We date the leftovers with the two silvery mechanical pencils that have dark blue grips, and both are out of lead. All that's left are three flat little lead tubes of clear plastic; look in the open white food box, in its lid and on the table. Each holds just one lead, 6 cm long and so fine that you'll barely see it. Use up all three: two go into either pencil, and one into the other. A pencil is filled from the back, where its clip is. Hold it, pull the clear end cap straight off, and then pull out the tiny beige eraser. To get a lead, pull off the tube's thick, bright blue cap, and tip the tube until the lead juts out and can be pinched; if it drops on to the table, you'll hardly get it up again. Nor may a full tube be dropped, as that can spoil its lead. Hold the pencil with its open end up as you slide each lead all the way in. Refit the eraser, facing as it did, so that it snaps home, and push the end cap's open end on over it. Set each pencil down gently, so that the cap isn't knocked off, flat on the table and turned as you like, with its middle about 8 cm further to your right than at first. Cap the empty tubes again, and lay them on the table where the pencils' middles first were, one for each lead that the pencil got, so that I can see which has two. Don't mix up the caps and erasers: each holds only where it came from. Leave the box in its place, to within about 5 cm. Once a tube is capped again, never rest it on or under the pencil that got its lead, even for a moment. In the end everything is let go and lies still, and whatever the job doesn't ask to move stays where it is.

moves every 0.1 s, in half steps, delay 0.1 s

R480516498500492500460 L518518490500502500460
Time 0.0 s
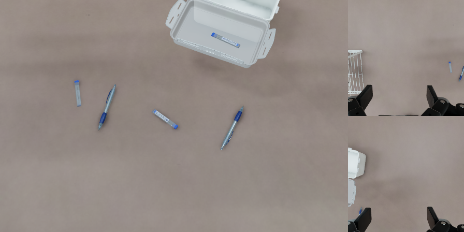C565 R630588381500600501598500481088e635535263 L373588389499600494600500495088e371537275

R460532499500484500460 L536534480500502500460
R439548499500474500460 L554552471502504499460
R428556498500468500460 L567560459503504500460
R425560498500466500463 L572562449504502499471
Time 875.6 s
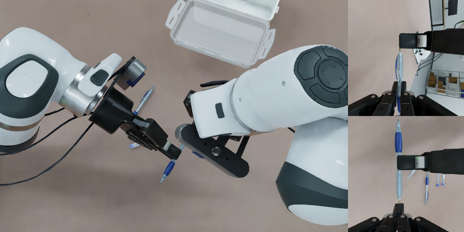C565 R517659317468591526419459542002e620535254 L508660301581541457532409475008e354585320

R499500493
R500500494
R500500494
R500500494
R500500494
R500500494
R502500496
hold
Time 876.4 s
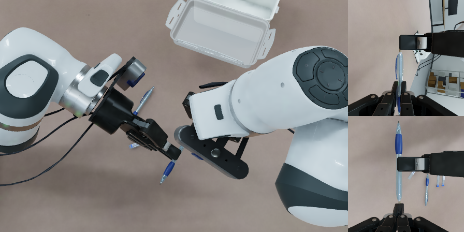C565 R517659317468591525419460542002e620535254 L508660301581541457532409475008e354585320

hold
hold
hold
hold
hold
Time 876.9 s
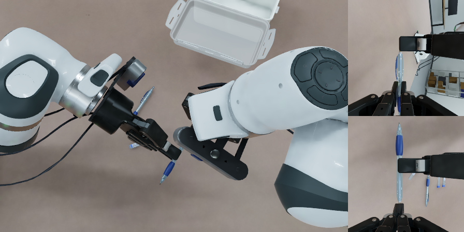C565 R517659316468591525418460542002e620535254 L508660301581540457532409475008e354585320

hold
hold
R503498503
R501498502
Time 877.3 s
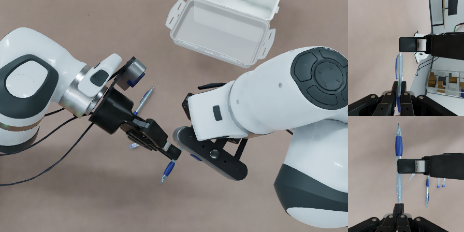C565 R517659316468592525419460542002e620535253 L508660301581540457532409475008e354585320

R499498498501498502499
hold
R499498496
hold
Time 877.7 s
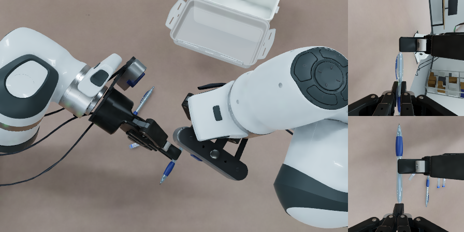C565 R517659316468592525418460542002e620535253 L508660301581540457532409475008e354585320

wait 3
R499498498501498502516
R500498500501498502516
R500498500501498502515
hold
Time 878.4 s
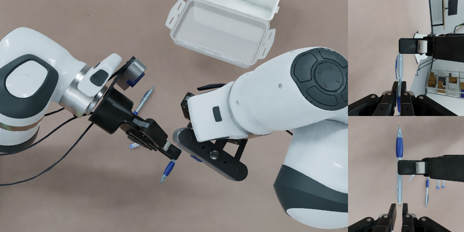C565 R517659316468591525418460541016e620535253 L508660301581540457532409475008e354585320

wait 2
R503502497
R503502497
R503502497
hold
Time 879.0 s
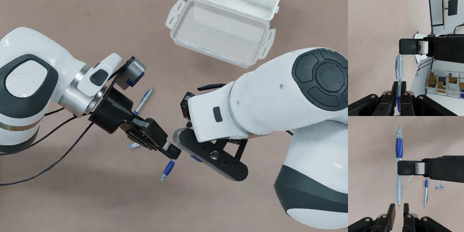C565 R516659316467591525418460541017e620535253 L508660301581540457532409475008e353585320

hold
R514498522
R526494543
R546494564499508498500
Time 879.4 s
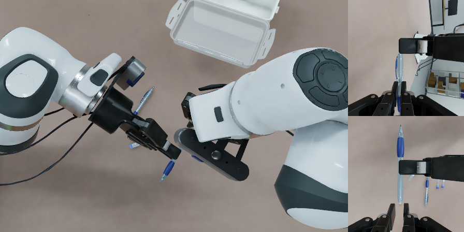C565 R517659317467591525418460541017e620535254 L508660301581540457532409475008e353585320

R562496573500514497500
R559498560502516496500
R570502546502526493500
R581504534505536491500
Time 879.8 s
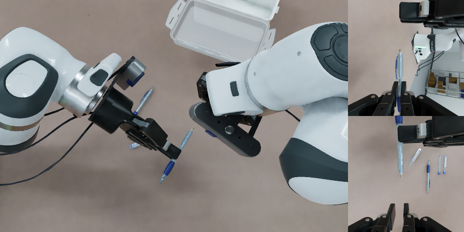C565 R525658327469591527421460546017e622535254 L508660301581540457532409475008e353585320

R566504520504532492500
R575502518505538491500
R581502518505542491500
R565500516505536491500
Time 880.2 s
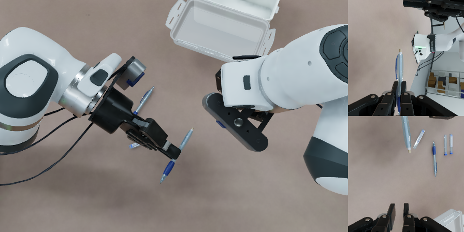C565 R535660331477592533428462557017e625534254 L508660301581540457532409475008e353585320

R574500519506538492500
R580500524508544491500
R566500520508536491500
R572500523506536492500
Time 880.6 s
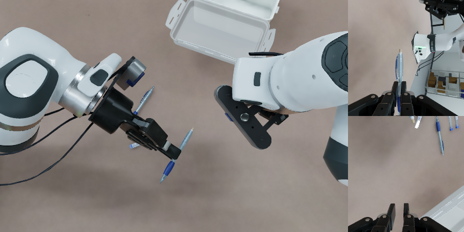C565 R545661333488592538439463570017e628534252 L508660301581540457532409475008e353585320

R577502527505538491500
R574502526506536492500
R580504532504534492500
R583508537500532494500
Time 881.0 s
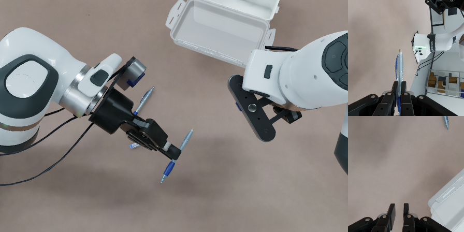C565 R555662336498592539450465579017e629534251 L508660301581540457532409475008e354585320

R590512542498532494500
R572508536499526496500
R572512536494524500500
R572516536490522501500
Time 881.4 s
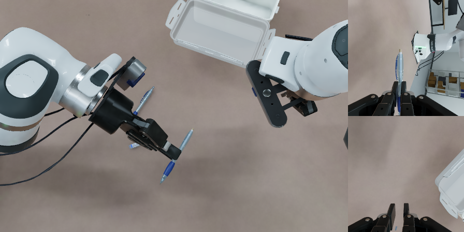C565 R567664341505593537460467586017e630534252 L508660301581540457532409475008e354585320

R582522541486522502500
R565520537487516500500
R566526541486512502500
R564532542483510501500
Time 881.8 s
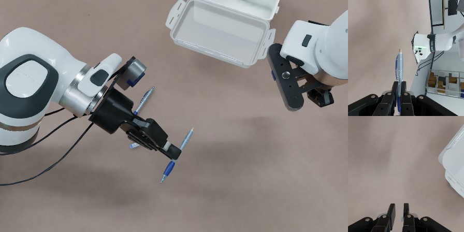C565 R578666346507595532469472591017e632534253 L508660301581540457532409475008e354585320

R571540550480510504500
R557538546483508501500
R558540553481508503500
R557540562481508503500
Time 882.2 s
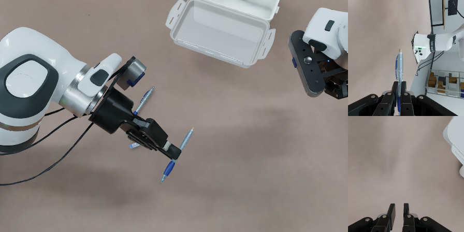C565 R588669349505597522474480594017e632534256 L508660301581540457532409475008e354585320

R564542569480508504500
R555538566483506501500
R560542565482506500500
R561546563479506500500
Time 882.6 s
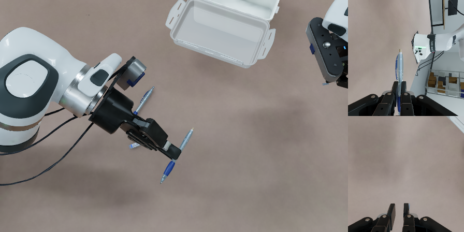C565 R597673355501599514477487597017e630535261 L508660301581540457532409475008e354585320

R568548566476506499500
R556540560480506498500
R542552553485504497500
R526560543489504496500
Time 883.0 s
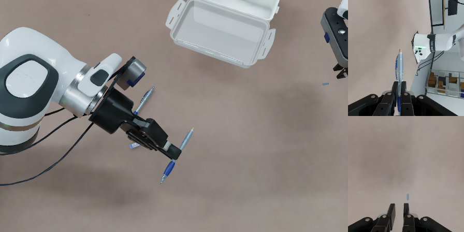C565 R606677360499600505480495598017e627537268 L508660301581540457532409475008e354585320

R517564533491502495500
R512558529492502496500
R508552528495500497500
R503546529
